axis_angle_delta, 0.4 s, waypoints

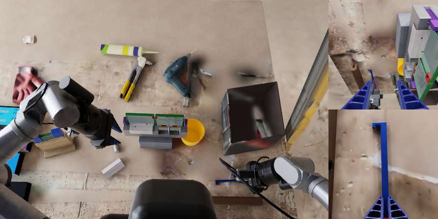R 263 -312 12, -2 47 -88, 100 5 0, 8. L 346 155 305, 0 -35 -94, 100 -2 1, 37. Camera 55 -18 1173, 41 2 -91, 2 -100 -1

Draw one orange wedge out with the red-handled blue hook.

right position: 0.1 0.0 2.2; rotation: -0.27 -0.64 0.72 0.3; gripper: 0.0
left position: 0.7 -2.0 0.6; rotation: -0.03 0.32 0.95 3.2; gripper: 3.6
